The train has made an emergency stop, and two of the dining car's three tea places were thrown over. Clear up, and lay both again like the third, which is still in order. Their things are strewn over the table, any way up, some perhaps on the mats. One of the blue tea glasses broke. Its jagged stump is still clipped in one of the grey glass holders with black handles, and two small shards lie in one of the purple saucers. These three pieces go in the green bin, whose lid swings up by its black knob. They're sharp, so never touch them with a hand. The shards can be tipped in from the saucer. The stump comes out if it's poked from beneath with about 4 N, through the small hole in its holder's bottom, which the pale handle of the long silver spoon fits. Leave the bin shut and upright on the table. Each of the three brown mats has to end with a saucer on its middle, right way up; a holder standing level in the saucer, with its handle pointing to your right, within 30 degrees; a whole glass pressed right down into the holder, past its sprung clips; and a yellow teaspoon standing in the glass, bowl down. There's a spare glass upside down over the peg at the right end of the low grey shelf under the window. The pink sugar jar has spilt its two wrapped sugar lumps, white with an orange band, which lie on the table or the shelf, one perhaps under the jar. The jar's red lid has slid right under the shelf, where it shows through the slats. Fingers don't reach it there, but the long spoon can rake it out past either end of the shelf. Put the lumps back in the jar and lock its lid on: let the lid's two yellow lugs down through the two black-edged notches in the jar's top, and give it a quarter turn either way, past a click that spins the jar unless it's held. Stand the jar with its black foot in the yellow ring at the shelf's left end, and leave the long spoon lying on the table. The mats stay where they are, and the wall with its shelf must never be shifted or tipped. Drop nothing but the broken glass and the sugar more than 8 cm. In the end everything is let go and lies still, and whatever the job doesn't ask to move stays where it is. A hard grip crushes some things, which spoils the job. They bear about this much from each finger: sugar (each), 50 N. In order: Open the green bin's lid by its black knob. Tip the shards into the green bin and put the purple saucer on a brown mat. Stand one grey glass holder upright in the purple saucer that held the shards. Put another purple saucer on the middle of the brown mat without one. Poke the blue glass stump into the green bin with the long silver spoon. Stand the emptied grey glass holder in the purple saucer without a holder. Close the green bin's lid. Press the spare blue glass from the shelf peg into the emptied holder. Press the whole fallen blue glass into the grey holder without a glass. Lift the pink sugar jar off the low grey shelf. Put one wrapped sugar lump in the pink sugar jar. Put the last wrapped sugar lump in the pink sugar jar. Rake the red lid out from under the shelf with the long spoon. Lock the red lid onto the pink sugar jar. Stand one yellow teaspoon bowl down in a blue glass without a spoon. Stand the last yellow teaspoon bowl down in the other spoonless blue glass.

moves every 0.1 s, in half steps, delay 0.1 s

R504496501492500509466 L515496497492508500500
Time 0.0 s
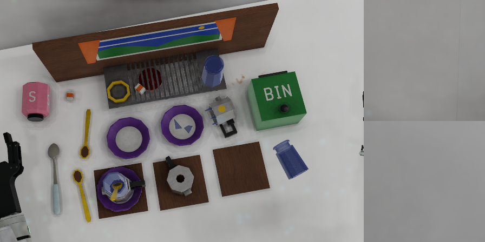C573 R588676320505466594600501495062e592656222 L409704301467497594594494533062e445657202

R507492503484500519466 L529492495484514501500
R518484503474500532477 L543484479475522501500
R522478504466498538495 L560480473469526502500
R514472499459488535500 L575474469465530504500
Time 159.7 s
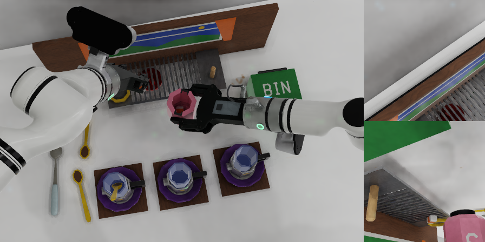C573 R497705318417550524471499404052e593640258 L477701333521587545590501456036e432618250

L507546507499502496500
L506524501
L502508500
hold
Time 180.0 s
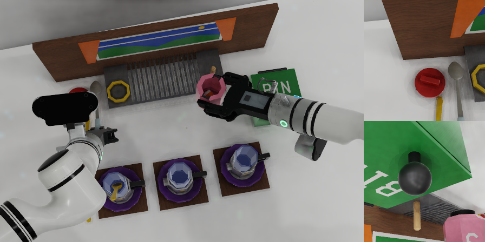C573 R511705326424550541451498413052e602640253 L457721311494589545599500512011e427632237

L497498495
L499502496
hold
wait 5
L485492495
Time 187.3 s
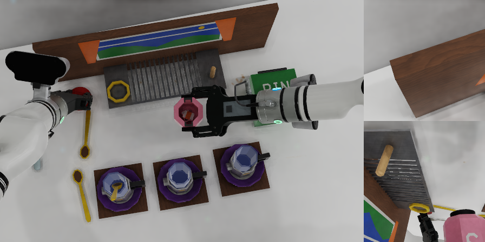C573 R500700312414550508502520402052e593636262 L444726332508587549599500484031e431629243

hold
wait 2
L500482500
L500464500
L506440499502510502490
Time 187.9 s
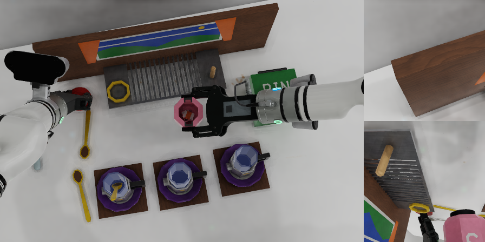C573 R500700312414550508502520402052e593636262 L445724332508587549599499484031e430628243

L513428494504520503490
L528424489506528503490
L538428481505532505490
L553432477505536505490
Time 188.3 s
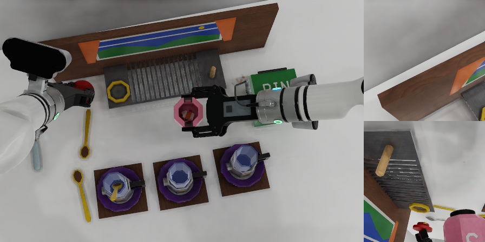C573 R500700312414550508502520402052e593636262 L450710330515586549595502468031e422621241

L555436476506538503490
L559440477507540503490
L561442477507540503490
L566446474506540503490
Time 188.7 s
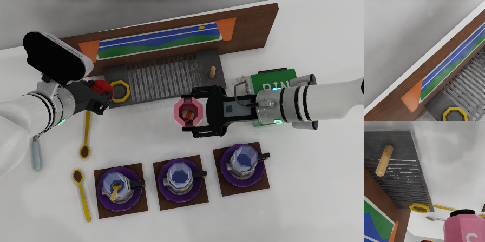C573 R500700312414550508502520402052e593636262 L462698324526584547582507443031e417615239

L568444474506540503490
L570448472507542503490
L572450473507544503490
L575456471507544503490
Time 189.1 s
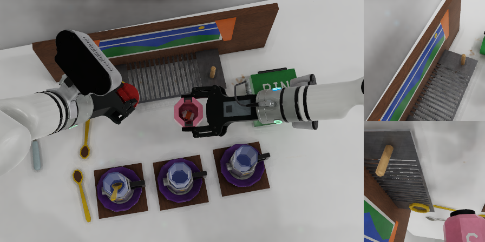C573 R500700312414550508502520402052e593636262 L476688318537583541560512421031e416610240

L576456474507544503490
L579462470506546503490
L583468471506546503490
L578486474506546503490
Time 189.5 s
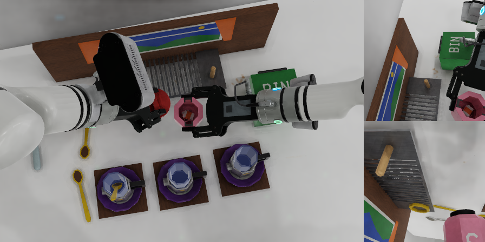C573 R500700312414550508502520402052e593636262 L491681312546583531530518406031e419608244

L573500479506544503490
L549516489502530500490
L531526498502518500490
L514518501500506500490
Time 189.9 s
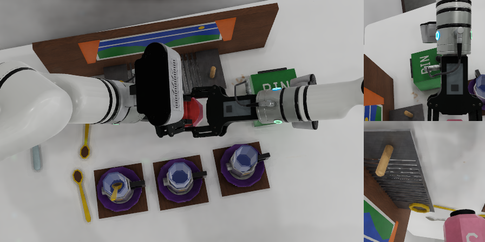C573 R500700312414550508502520402052e593636262 L501682308551583521504522403031e425609248

L511504498
L506496501
L506496501
L506496501
L506496501
L504498501
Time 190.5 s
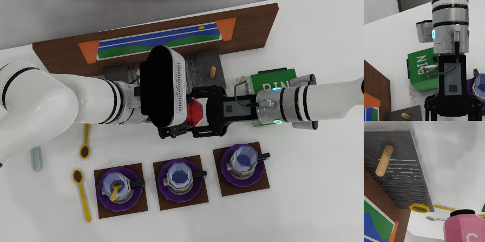C573 R500700312414550508502520402052e593636262 L502684308551584520502522403031e427611249

hold
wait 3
L502502502502504488490
L501502504504506476490
L492510500499502473490
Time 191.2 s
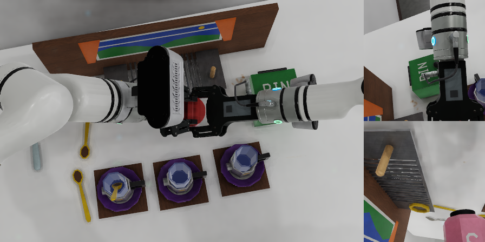C573 R500700312414550508502520402052e593636262 L504683309557580521500525403031e426613248

L493512497497502475490
L497512495496500487490
L499514496
L500510498
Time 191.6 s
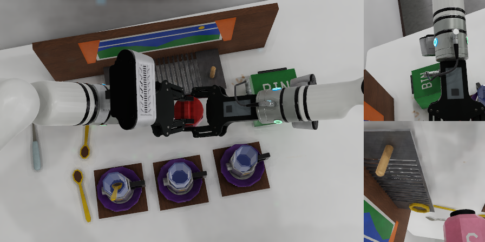C573 R500700312414550508502520402052e593636262 L503684310567572520502525403031e425620244

L496510499
L494508499
L490506498
L491504496498500502490
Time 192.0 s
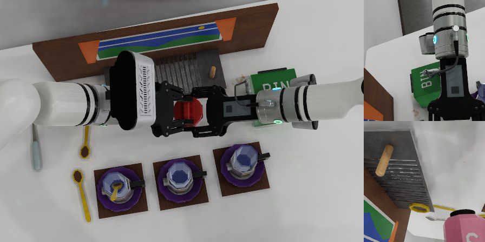C573 R500700312414550508502520402052e593636262 L502686310567572520502525403031e425620244

L491504496499498506490
L496504499499496516490
L500506500500496524490
L502506500501498529490
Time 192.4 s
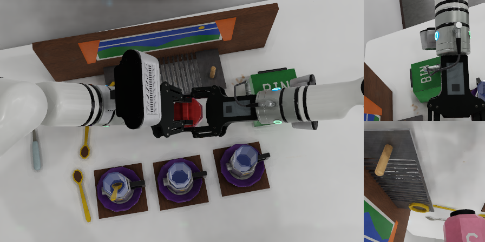C573 R500700312414550508502520402052e593636262 L502686310561576520504523403031e425618245

L504508501502498531490
L504508501503500519490
L502508500503502507490
L500508500
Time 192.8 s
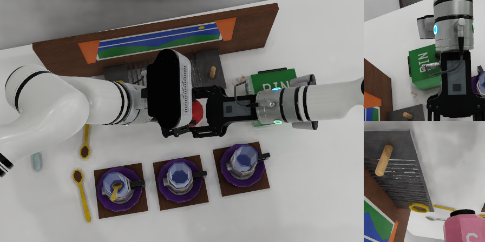C573 R500700312414550508502520402052e593636262 L503687310549584522502524403031e428612250

L500504498
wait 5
L498504500
L498504500
R500500500500504502490 L500504500498496500490
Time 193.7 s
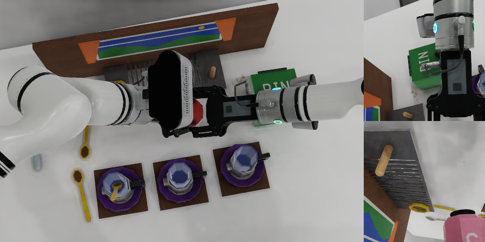C573 R500700312414550508502520402052e594636262 L503688310549584522502525403031e428612250

R500500500500508502490 L500502500498492498490
R500500500500512502490 L500502500500488498490
R500500500501516504490 L500500500501484496490
R500498502501520506490 L498498502501482496490
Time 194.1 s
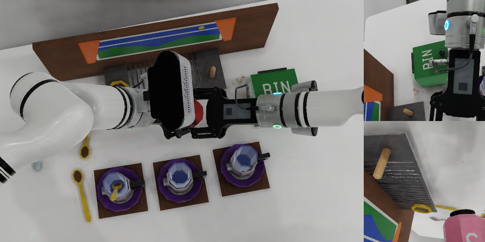C573 R500700312414549514496520402052e596638259 L503689310548584525510524403031e427612249

R500500500499520504490 L498500500501482496490
R500500502501520504490 L498500500501480494490
R502498502501522504490 L500498502501480494490
R500500500501524506490 L498500500501478494490
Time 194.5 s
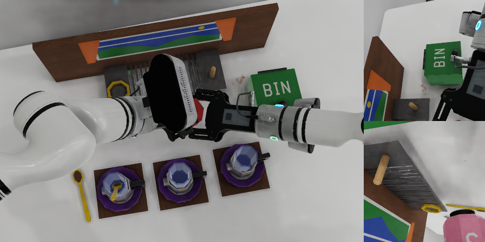C573 R500700313415546526481519404052e601641252 L503689311547582533525523406031e425613247

R502498500503524507490 L500500500503476494490
R500500500501526506490 L498500500503478496490
R500498502501526506490 L500498502501478496490
R502500502501524506490 L500500500501478496490
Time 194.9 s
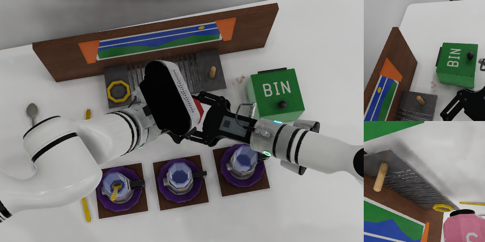C573 R500700313419542541463519409052e604644246 L503688311543580541543522412031e423615245

R502500502501524506490 L500500500501478496490
R502500500501524504490 L500502500501478494490
R504498503501524504490e500494510 L500500500501478494490
R504498503501522504490 L500500500501480496490
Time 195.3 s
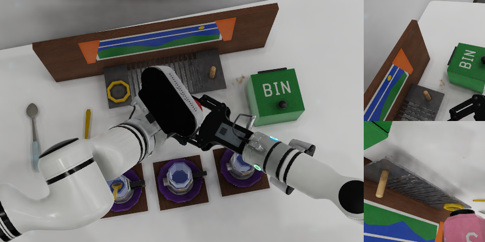C573 R500700313426539554448517417052e604646243 L503689311539578548559519421031e424619244

R503496505503520505490 L500498502501482496490
R502498502499520506490 L500500502501484496490
R500500500499518504490 L498500500498484498490
R500500500499514504490 L498500500498486498490
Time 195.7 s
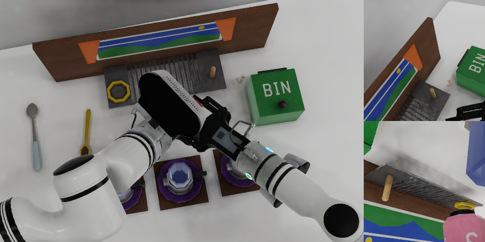C573 R500700314433537564436516425052e601647242 L503688311535577553569517430031e426624243

R502498500499512504490 L500500500500488498490
R502498500500508502490 L500500500500494498490
hold
hold
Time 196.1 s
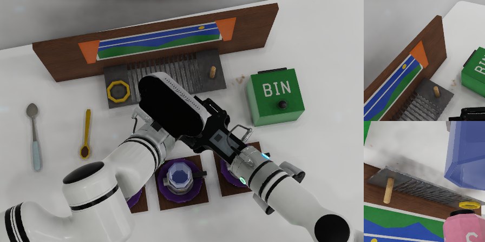C573 R500700314437536568431514429052e599649240 L503688311532577555574516435031e428626243

hold
hold
hold
hold
hold
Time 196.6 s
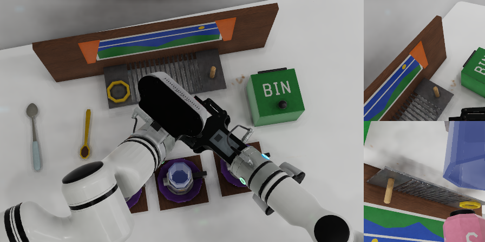C573 R500700314437536569431514429052e599649240 L503688311532577555574516434031e428626243

R500500500500500500514
R500500500500500500510
R500500500500500500509
hold
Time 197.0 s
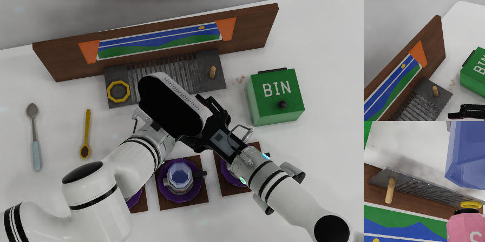C573 R501699314437536569431514429060e599649240 L503689311532577555574516434031e428626243

hold
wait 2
R510494488
R521488477
R535486466
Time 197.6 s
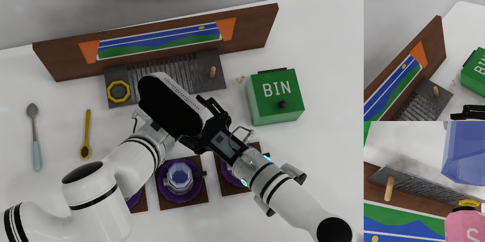C573 R501698312437535569431514429060e601649238 L503688311532577555574516434031e428626243

R542482459
R563478459
R580472462498502500500
R601474482494504501500e581438479 L484502511496498501490
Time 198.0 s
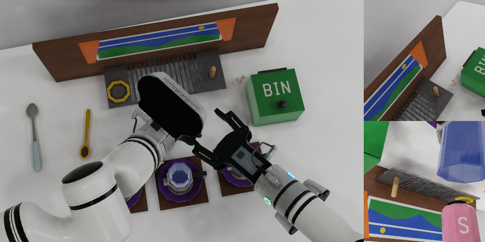C573 R511693304437535569431514429060e611644233 L503688311532577555574516434031e427626243

R608476500491504502500e580424486 L465502524494494501490
R614478519494502499500 L442496540492492499490
R613480525494502499500 L430498546488492498490
R615482528493502497500 L418494556486488497490
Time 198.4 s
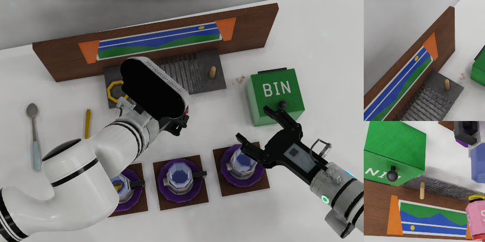C573 R532687305437537568428506431060e626630228 L494689316530580551575513436031e425622243

R613486525493502497500 L420492556488488498490
R605488526495500495500 L420494556488488498490
R595480526499498496500 L421500554486490497490
R574476526503500496500 L434516549489490496490
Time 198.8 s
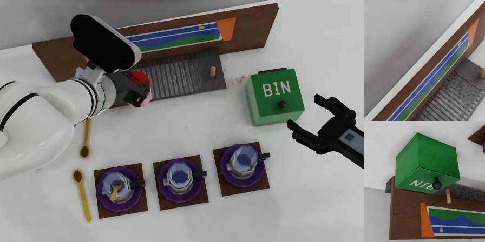C573 R553684310438541567426499433060e634614230 L477690327527585545579507440031e424615245

R554486516498500498500 L446532541491490496490
R527492507 L476542520493494497490
R509496506 L498538510495494495490
L512522502
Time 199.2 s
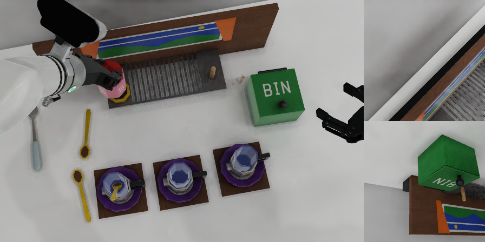C573 R562682313439542567426499433060e635603235 L465696333525588541583503444031e428616248

L510506502
L510496502
L508496501
L506498501
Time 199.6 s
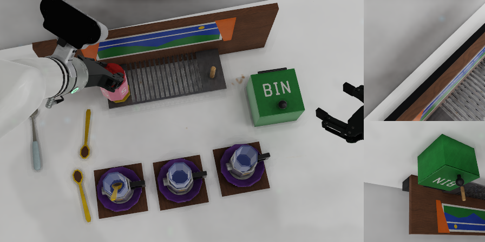C573 R562681313439542567426499433060e635603235 L466698333525588541583502444031e429617249

L504498503
L504498501
hold
hold
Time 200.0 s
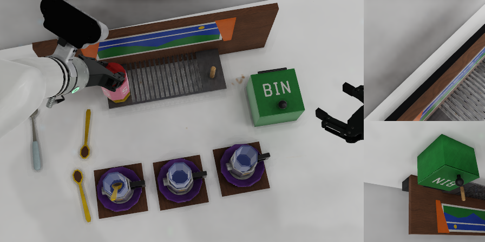C573 R562682313439542567426499433060e635603235 L467698333526587541583501444031e429617249

hold
hold
L507500497502500513490
L513500494504500523490
L519498497508506522490
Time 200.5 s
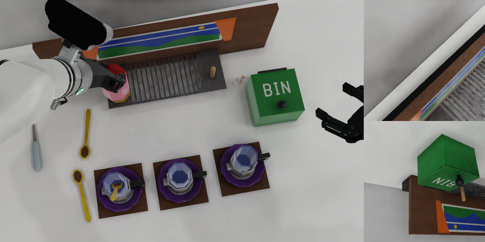C573 R562682313439542567426499433060e635603235 L467698333521589542584506446031e429616249

L511502498507504518490
L504506499502502511490
L506506499
L502506498
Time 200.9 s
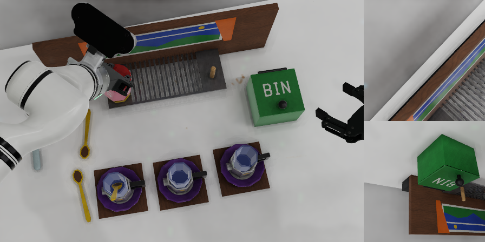C573 R562682313439542567426499433060e635603235 L470699333513589544582516445031e431615251

L500506498
L504504499
L507504497
L502504498499500496490
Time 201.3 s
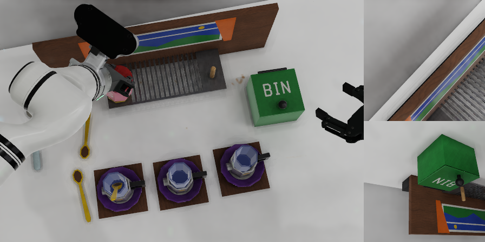C573 R562682313439542567426499433060e635603235 L470699332513589544582516445031e432616251

L500502498497502493490
L489504502494500487490
L483504505493498480490
L481504505493496480490
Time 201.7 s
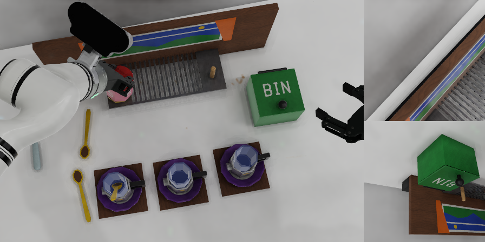C573 R562682313439542567426499433060e635603235 L470700333520589542581509443031e431616250

L481506505493496482490
L490506500496498489490
L497506495
L503502496
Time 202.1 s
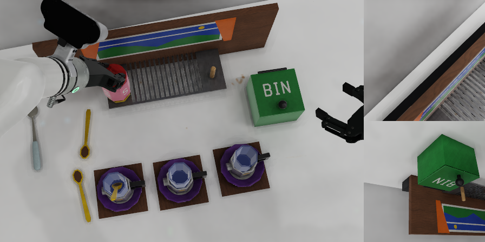C573 R562682313439542567426499433061e635603235 L467700334527588540583500444031e431618249

hold
L503502496
hold
hold
hold
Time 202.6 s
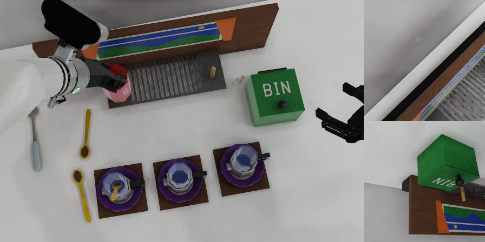C573 R562682313439542567426500433061e635603235 L467700334528588540583499444031e431618249

hold
L500502500498500500514
L500500500498500500511
L500500500500500502508
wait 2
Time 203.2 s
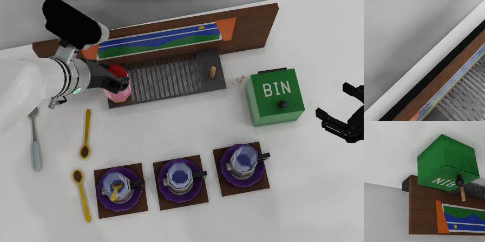C573 R562682313439542567426500433061e635603235 L467701333528588539583499444041e431618250

hold
hold
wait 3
L496484497
L495468493
